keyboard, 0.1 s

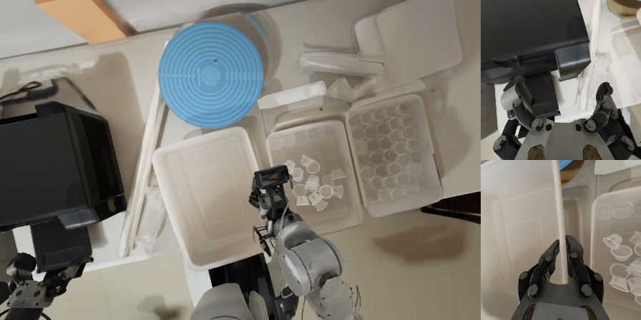R 46 569 -74, -37 73 58, 93 30 22, 7. L -458 514 -249, 2 60 80, 100 0 -3, 120. Camera 710, 0 100 -4, 100 0 0

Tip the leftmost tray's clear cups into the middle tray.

R> a2 f13 s1 x7
